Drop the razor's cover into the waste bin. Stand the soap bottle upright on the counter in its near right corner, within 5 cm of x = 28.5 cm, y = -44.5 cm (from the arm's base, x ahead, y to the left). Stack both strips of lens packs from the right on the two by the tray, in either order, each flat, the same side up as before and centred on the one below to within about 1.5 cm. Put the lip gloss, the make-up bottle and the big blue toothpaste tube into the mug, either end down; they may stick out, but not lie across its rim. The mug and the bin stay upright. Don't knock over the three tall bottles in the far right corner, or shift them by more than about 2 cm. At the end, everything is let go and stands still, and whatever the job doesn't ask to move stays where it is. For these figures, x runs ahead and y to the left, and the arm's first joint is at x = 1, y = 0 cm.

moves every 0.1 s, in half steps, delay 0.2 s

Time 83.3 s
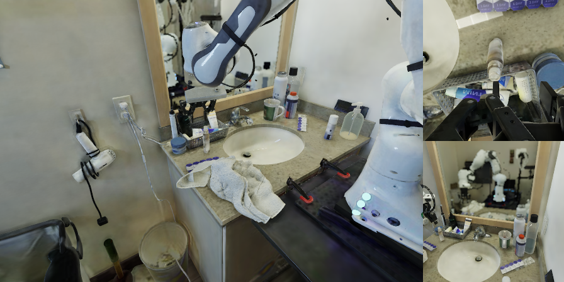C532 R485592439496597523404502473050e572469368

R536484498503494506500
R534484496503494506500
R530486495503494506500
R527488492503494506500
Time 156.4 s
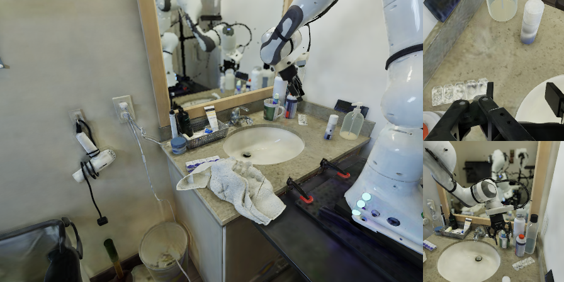C532 R610592492553583482451512414062e591477401

R512516519514554519500
R513518523514554519500
R511520528517552519500
R511522530519552518500
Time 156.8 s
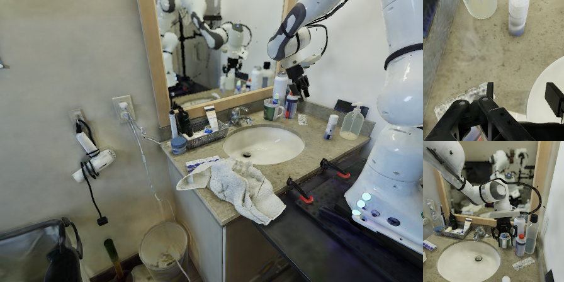C532 R614594493539589475429511431062e595479404

R509526535522552515500
R511528536522552515500
R509530537523552514500
R511530539525552513500
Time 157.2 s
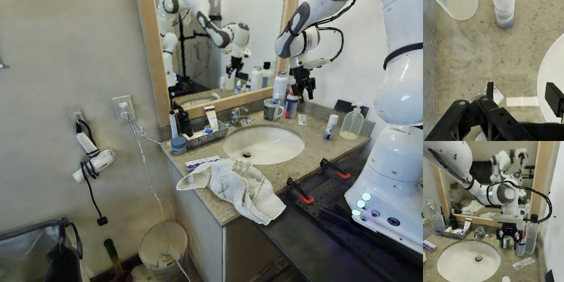C532 R618598495525593473412510453062e598480406

R511532539526552511500
R511532536526552511500
R511534533526552511500
R512536532526552511500
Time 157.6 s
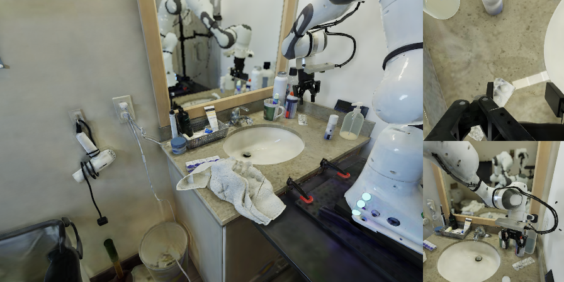C532 R621602499514597478403509479062e601481408

R511534530526550509500
R510530529525544507500
R506524524521538505500
R502514517515526505500
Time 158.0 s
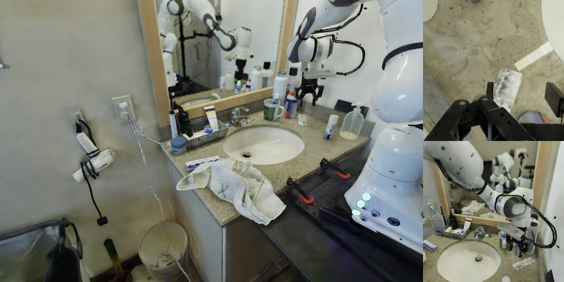C532 R623608503505599486400506505062e603482410

R502508517514520504500
R503508519514520504500
R505508517514522504500
R508512517514522504500
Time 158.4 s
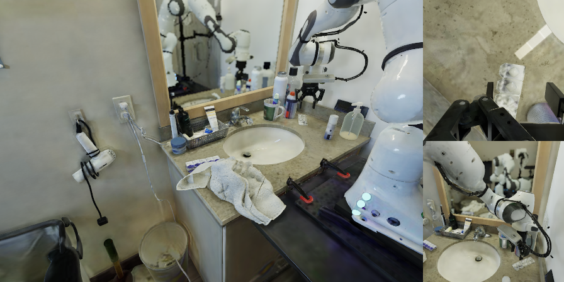C532 R624611505503600492402504519062e603483410

R508512517514522504500
R506508516511516503500
R505504512510510502500
R501498510507506502500
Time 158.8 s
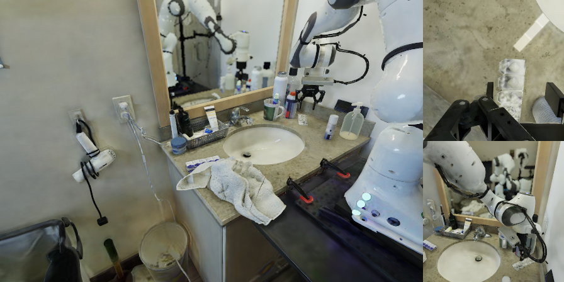C532 R625613506501600496404502529062e603483411

R500496508507504502500
R500496508507504502500
R500496508507502502500
R500496508507502502500
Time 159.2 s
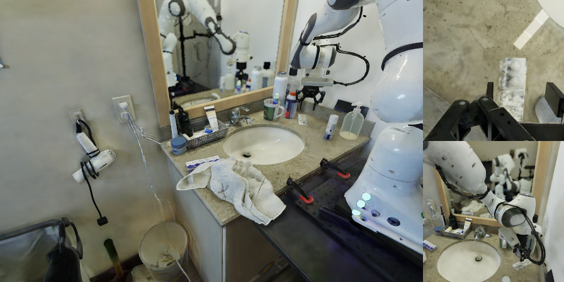C532 R625614506501600497405502531062e603484411

R500496508507502502500
R500496508507502502500
R498496507507502502500
R498496507507502502500
R498496507505502503500
R498496507505502503500
R498494507505502503500
R498494507
R498494507
R498494507
R498494507
R500494506
R503496503
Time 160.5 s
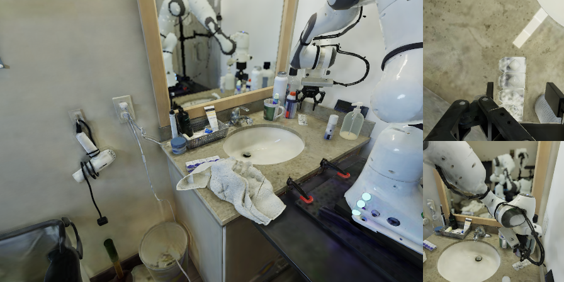C532 R625614507500600498405501532062e603484411

hold
hold
hold
R497498497
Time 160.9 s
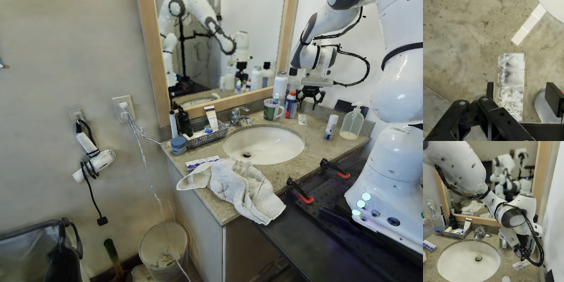C532 R625614508500600499406500533062e603484411

R497498497
R497496497
R497496497
R497516500
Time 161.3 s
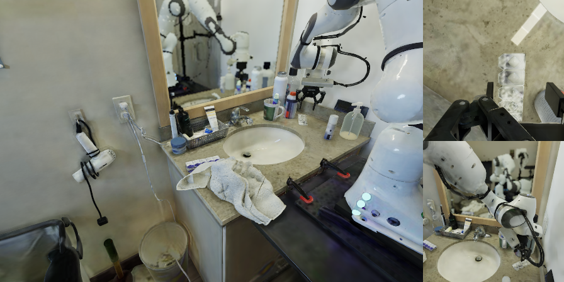C532 R626614508499600500406500533062e603484411

R496538501501496499500
R496562501
R496578504
R495568507
R498562507
R499552511
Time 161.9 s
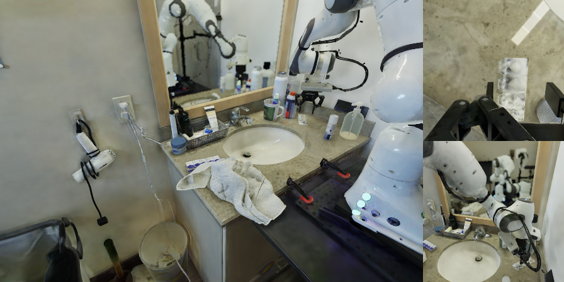C532 R625620507500600500405500532062e603486413

R499544514
R499534517
R499530517
R498528518
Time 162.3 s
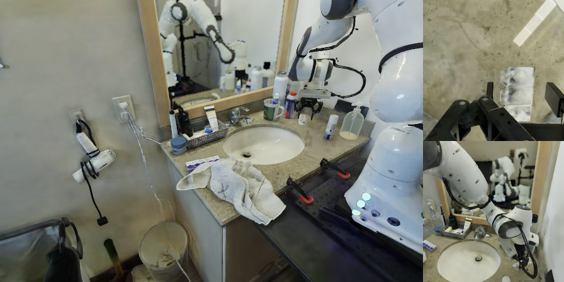C532 R625627506501600500405501532062e602490416

R496528517
R496528517
R496530517
R498530515
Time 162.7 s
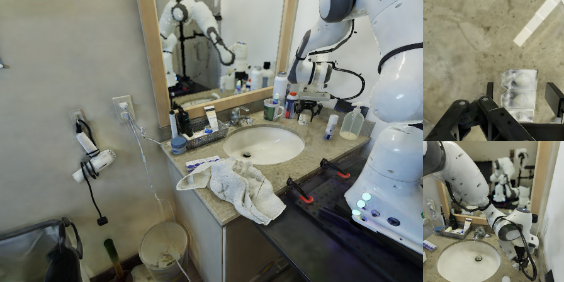C532 R625630506501600500405501532062e602491417

R499526517
R499520517
R496514517
R496510517
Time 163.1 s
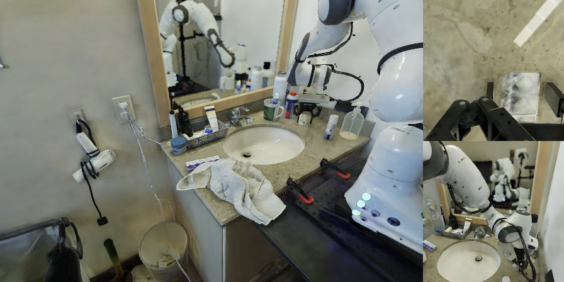C532 R625633506501600500405501532062e602493418

R495508515
R495510515
R496510514
R496510514
R496510514
R496510514
R496510514
R498508513
R498508510
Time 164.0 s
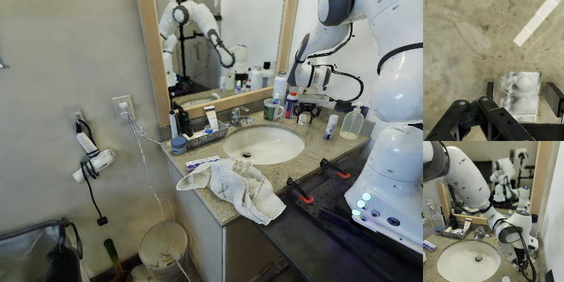C532 R625634507501600500405501531062e603493419

R500504506
hold
hold
hold
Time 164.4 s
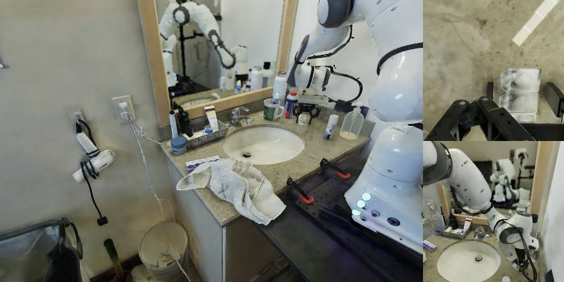C532 R625635508500600500405500531062e603495419

hold
R499500499499500501460
R499500499497500500460
R499500499497500500461
R500502494497500500471
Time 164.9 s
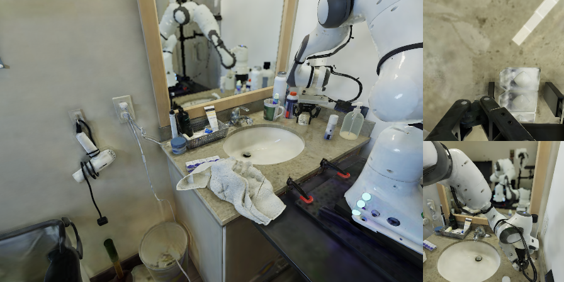C532 R625634508500600501405500531055e603495420

R500504492497500500475
R500504492497500500475
R500504492497500500475
R500504492
R500504492
R500504492
R500504492
R500504492
R500504492
R500504492
R500504492
R500504492
R500504492
R500504492
R500504492
R500480492
R500458492
R499430469
R499400448
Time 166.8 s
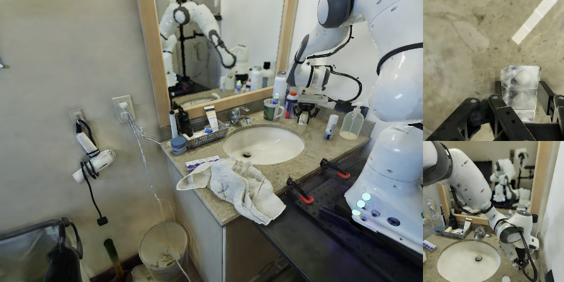C532 R625634509500600501405500531045e603494419

R493404420
R488418396499496499490
R483438381
R486456403
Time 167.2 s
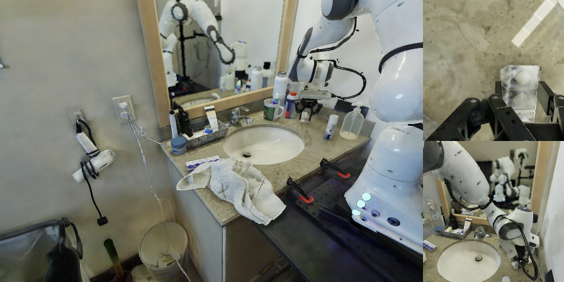C532 R625627504499600500405499531045e603489415

R477462411504488496490
R465464416507480496490
R453462414507474496490
R460464431506478497490
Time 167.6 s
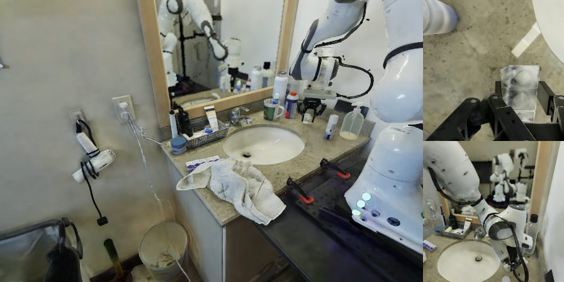C532 R622624491499600497404500529045e603480407

R450462438507474499490
R444462440507468499490
R440462441510466499490
R428462441510462499490
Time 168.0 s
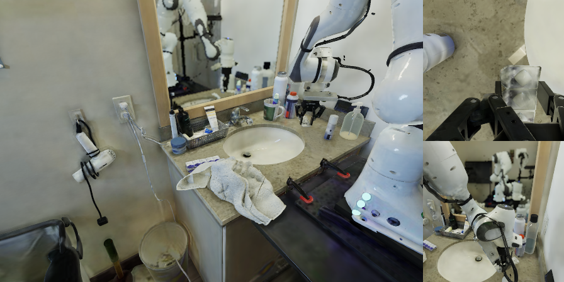C532 R615622481499600496401500517045e602475401

R423462440508458500490
R432464451508462500490
R430464452508460500490
R430466452508458500490
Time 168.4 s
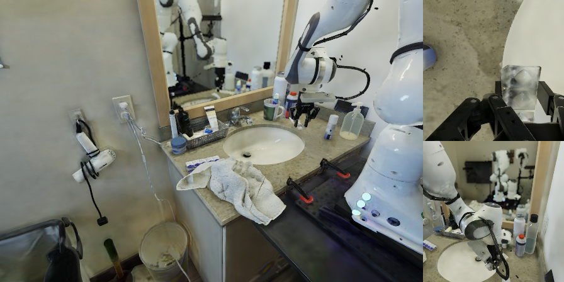C532 R605621472499600496400499499045e601471396

R439468458508462500490
R433468458510462499490
R429466456511458501490
R438468461510464502490
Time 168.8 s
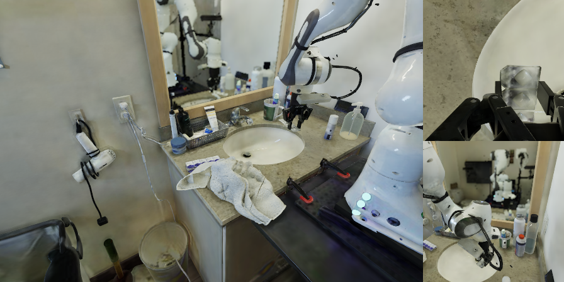C532 R595620466500600496402499480045e600468391

R433468458510462502490
R432468456508458500490
R440468463508462500490
R431468459510462502490
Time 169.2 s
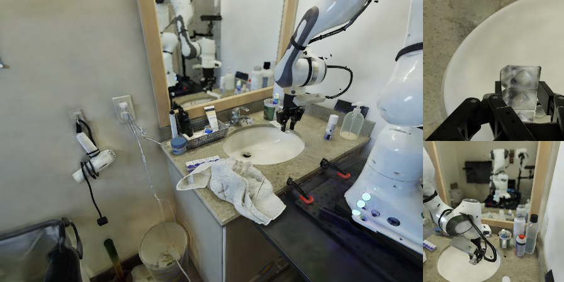C532 R584618460500600496407498462045e599466387

R429468456510458502490
R437470462510464502490
R433470461510462502490
R430468458510458502490
